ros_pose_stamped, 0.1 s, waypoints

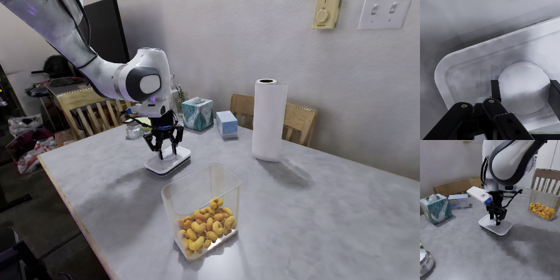R 634 130 51, -1 0 -100, 98 -21 -1, 49. Camera 289 -425 440, 63 61 -48, 68 -73 -5
pose: {position: {x: 0.6340, y: 0.1301, z: 0.0513}, orientation: {x: -0.778, y: -0.629, z: 0.005, w: 0.003}}
gripper: {position: 0.0493}

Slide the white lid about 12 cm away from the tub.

pose: {position: {x: 0.6442, y: 0.1332, z: 0.0437}, orientation: {x: -0.778, y: -0.629, z: 0.001, w: 0.001}}
gripper: {position: 0.0635}
